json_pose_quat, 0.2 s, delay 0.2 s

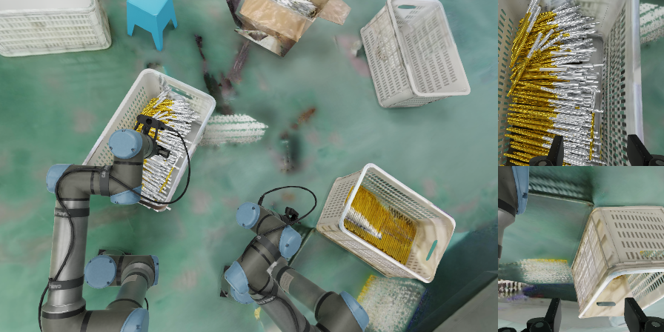R 239 -383 436, 0 -73 -69, 97 -16 17, 60. L 448 158 433, 30 -14 -94, -19 -98 9, 59. Camera 142 21 1503, 27 -18 -95, 13 -97 22
{"right": {"position": [0.239, -0.383, 0.436], "rotation": [0.311, 0.723, 0.567, -0.245], "gripper": 0.060}, "left": {"position": [0.448, 0.158, 0.433], "rotation": [0.059, 0.982, -0.085, 0.156], "gripper": 0.059}}

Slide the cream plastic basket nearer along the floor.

{"right": {"position": [0.241, -0.388, 0.434], "rotation": [0.306, 0.738, 0.549, -0.244], "gripper": 0.059}, "left": {"position": [0.451, 0.153, 0.433], "rotation": [0.054, 0.983, -0.086, 0.151]}}
